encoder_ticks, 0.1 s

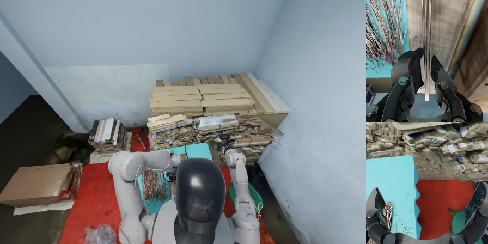R joints -52 -65 82 -113 -64 11 81, 557 -251 184, 81 12 -57, 13 -99 -2, 121. L joints -65 -80 59 -118 -112 36 -20, 313 111 110, -1 0 -100, 25 -97 0, 8. Camera -71 46 1128, 67 1 -74, 4 -100 2
1455,1305,2981,762,1319,2176,2966,121,1306,1138,2715,701,770,2457,1820,8

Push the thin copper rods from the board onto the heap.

1455,1305,2981,762,1319,2176,2966,121,1275,1152,2712,700,783,2471,1790,0
